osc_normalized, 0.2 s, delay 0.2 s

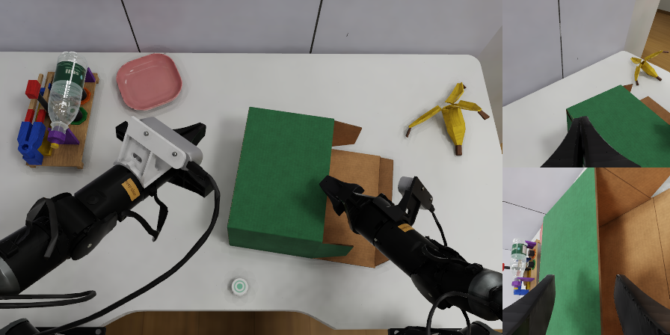R 258 -149 144, 73 52 -45, -12 -56 -82, 49. L 301 73 270, 73 -59 -34, -60 -80 10, 0. Camera -5 2 856, 39 -1 -92, 0 -100 1

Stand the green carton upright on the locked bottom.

[0.000, 0.000, 0.000, 0.000, 0.000, 0.000, 0.10, -0.011, 0.002, 0.036, -0.005, -0.062, -0.017, 1.00]
